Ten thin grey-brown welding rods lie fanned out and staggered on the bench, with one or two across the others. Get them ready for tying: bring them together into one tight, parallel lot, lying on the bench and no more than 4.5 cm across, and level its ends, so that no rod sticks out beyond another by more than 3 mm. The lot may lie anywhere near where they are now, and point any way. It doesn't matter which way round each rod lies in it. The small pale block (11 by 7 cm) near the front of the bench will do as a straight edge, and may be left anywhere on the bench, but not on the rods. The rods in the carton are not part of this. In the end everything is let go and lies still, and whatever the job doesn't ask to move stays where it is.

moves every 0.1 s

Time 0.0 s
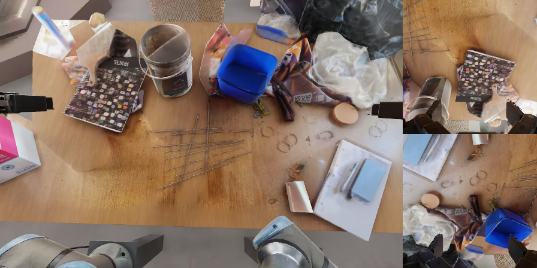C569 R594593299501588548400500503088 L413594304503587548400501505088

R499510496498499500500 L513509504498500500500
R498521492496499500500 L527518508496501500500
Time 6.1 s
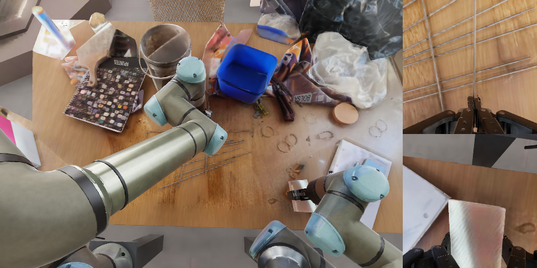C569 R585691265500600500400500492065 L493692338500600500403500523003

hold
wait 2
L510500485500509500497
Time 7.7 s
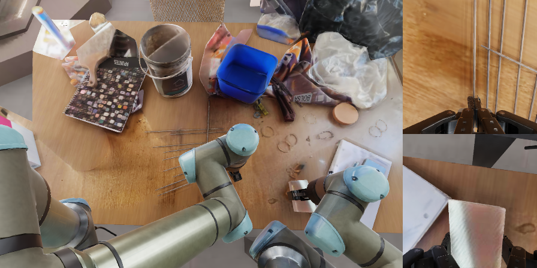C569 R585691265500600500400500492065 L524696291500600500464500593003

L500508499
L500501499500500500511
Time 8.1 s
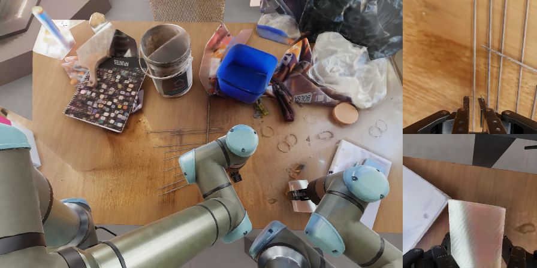C569 R585691265500600500400500492065 L524696291500600500464500593014

L495484513500491500500
L488487532500479500500
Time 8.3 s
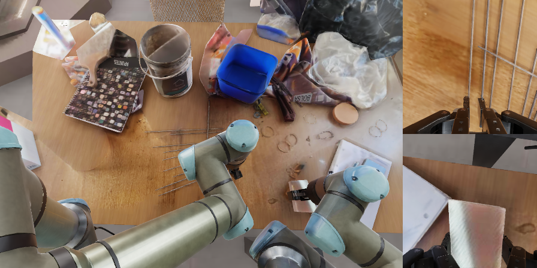C569 R585691265500600500400500492065 L522693294500600500457500590014

L482493545500469500500
L479499555500462500500
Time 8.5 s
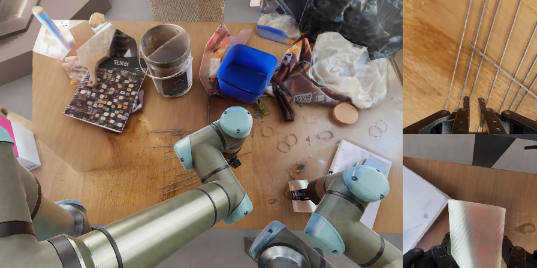C569 R585691265500600500400500492065 L519692303500600500439500579014

L478501556500461500500
L477502558500460500500
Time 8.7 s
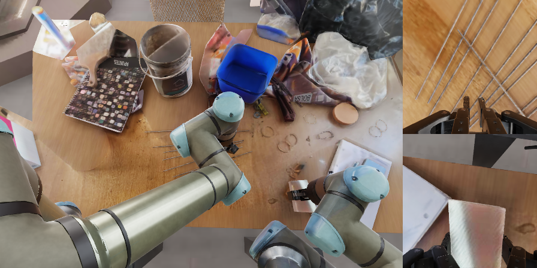C569 R585691265500600500400500492065 L516691314501600500421500561014

L477502558500460501500
L477503556500461501500
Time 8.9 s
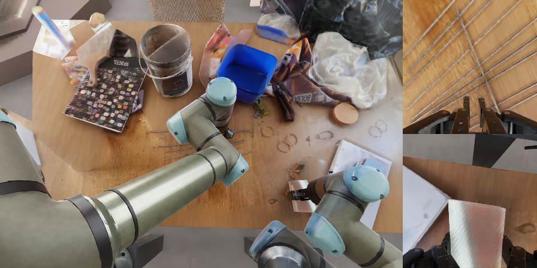C569 R585691265500600500400500492065 L512692324500600500408500539014

L478503555500462501500
L483505541500472500500
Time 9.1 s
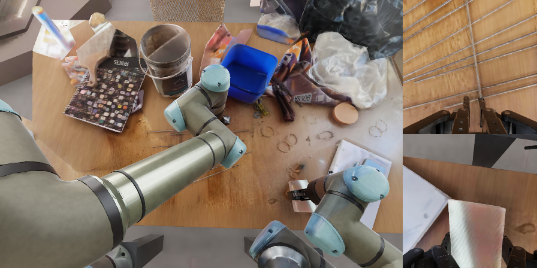C569 R585691265500600500400500492065 L508692334500600500401500517014

L489507527500482500500
L495507510500493500500
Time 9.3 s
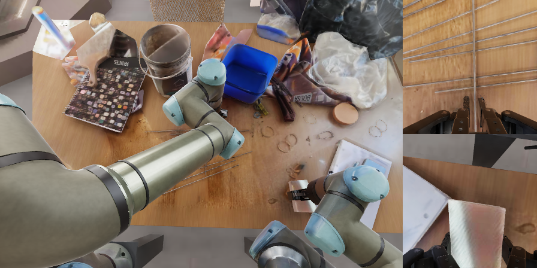C569 R585691265500600500400500492065 L506693338500600500400500507014

L498504505500497500500
hold
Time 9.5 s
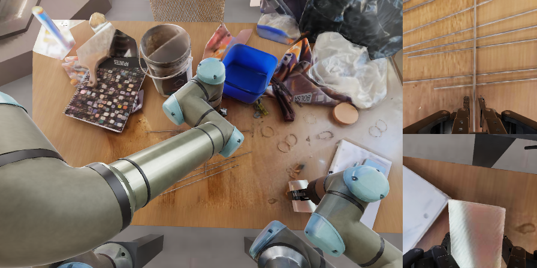C569 R585691265500600500400500492065 L506693339500600500400500506014

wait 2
L499505499
L499508499
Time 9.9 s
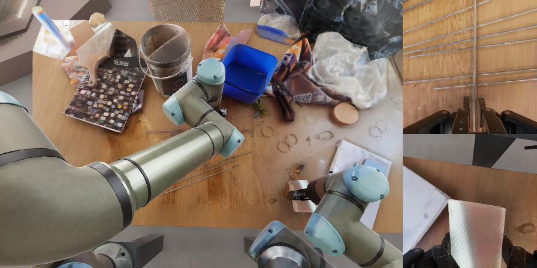C569 R585691265500600500400500492065 L506694339500600500400500506014

L499511499
L500512499
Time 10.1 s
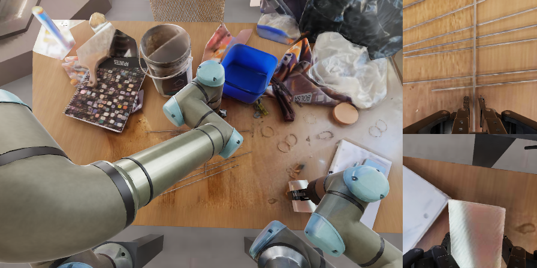C569 R585691265500600500400500492065 L506696339500600500400500506014

L500510499
L500507499
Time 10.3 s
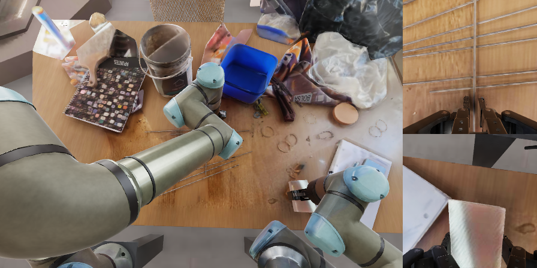C569 R585691265500600500400500492065 L506698339500600500400500506014

L500503499499500500489
L500502499499500500489
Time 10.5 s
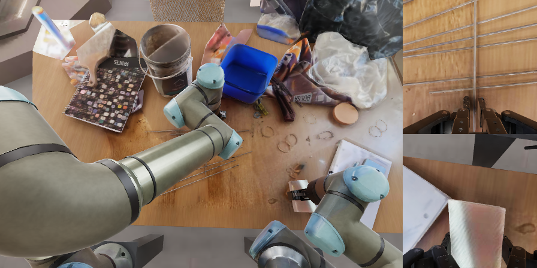C569 R585691265500600500400500492065 L506698338500600500400500506009

L500501499500500500486
hold
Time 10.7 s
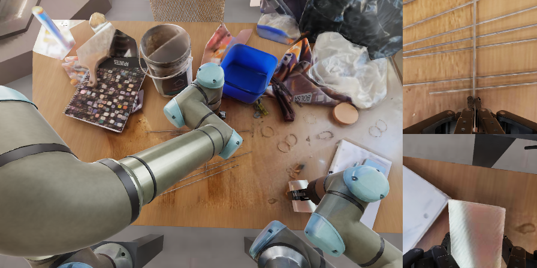C569 R585691265500600500400500492065 L506698338500600500400500506003

L499496500
L499491500
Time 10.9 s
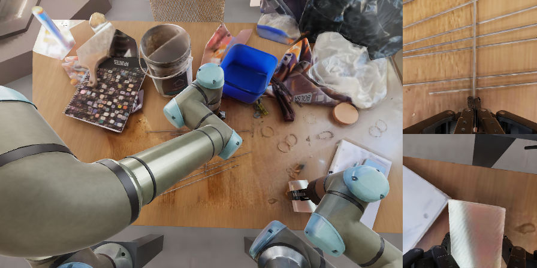C569 R585691265500600500400500492065 L506698338500600500400500506003

L500483500
L501479501
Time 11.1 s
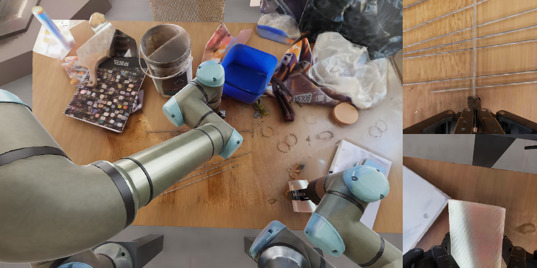C569 R585691265500600500400500492065 L506695338500600500400500506003

L501485500
L500493500
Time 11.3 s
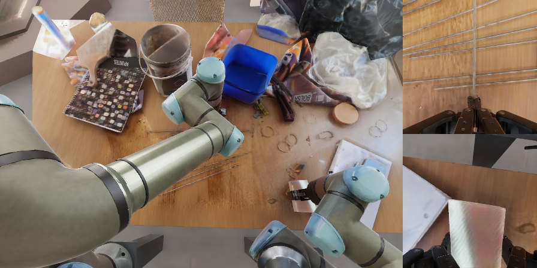C569 R585691265500600500400500492065 L506692338500600500400500506003

hold
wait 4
L501501485500510500497
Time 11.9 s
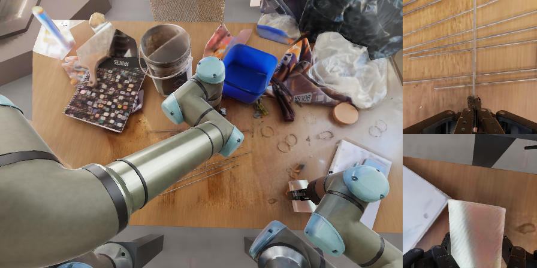C569 R585691265500600500400500492065 L506692338500600500400500507003

L502501470500519500497
L504501452500532500497
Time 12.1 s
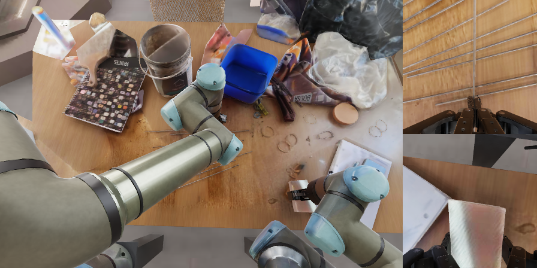C569 R585691265500600500400500492065 L506692331500600500402500522003

L505500444500537500497
L506501438500541500497
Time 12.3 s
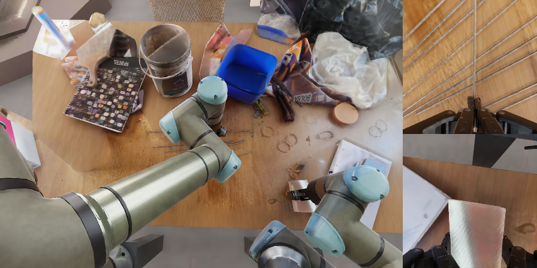C569 R585691265500600500400500492065 L507692321500600500411500545003

L506501438500540500497
L505501438500541500497
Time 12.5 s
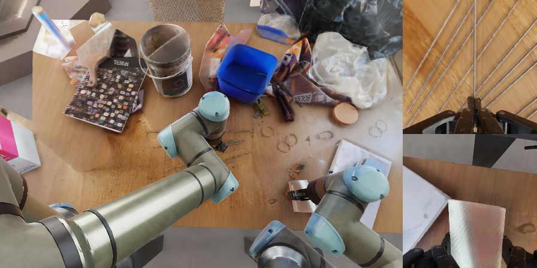C569 R585691265500600500400500492065 L507693309500600500425500566003

L505501439500541500497
L504502446500536500497
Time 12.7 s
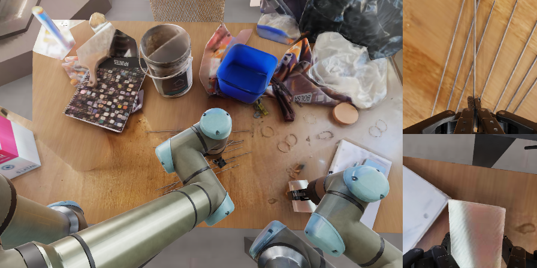C569 R585691265500600500400500492065 L508693298500600500445500583003

L504504454500531500497
R495499505500503500490 L503508473500518500497
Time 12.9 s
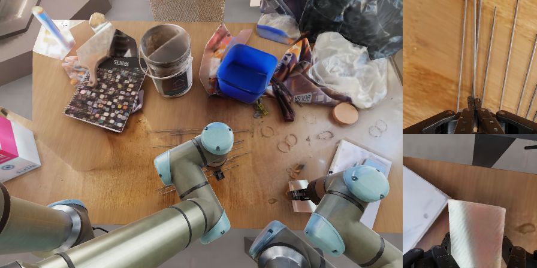C569 R585691265500600500400500493065 L508694290500600500461500592003

R489499509500505500490 L502511487500509499497
R472497524500514500490 L501510498500501500514
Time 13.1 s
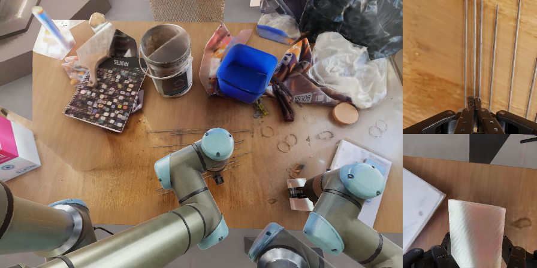C569 R582691268500600500400500497065 L509696288500600500464500593003

R458496535500522500490 L500508498
R446495545500528500490 L501502500500500500511
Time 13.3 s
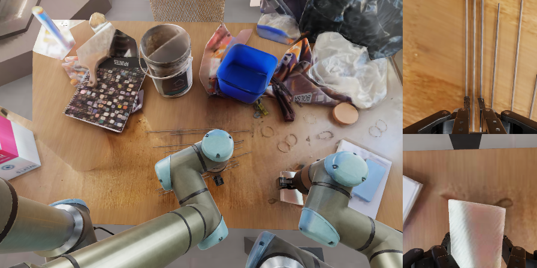C569 R574690275500600500401500513065 L509697288500600500465500593015

R444496546500529500490 L500498500
R443496547500529500490 L493487501500498500500
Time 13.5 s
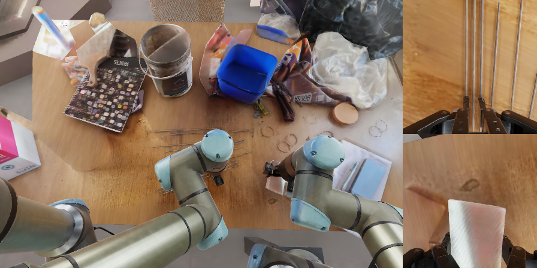C569 R564689283500600500405500531065 L509696288500600501464500593014

R443496546500530500490 L486478502499497500500
R443496546500530500490 L464474506499492500511
